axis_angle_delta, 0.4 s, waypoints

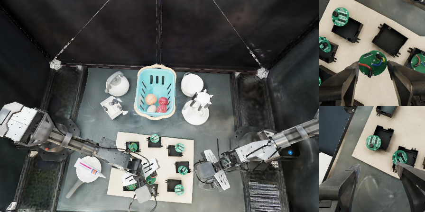R -151 -183 141, -37 55 -75, 90 40 -16, 54. L -158 10 106, -25 -38 -89, -48 85 -23, 41. Camera -149 -20 959, 34 1 -94, 4 -100 1

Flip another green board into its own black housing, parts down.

right position: -0.5 -0.5 -0.6; rotation: -0.65 -0.58 0.49 16.1; gripper: 5.4
left position: -3.0 -0.1 -1.8; rotation: 0.93 -0.36 -0.01 15.1; gripper: 3.0
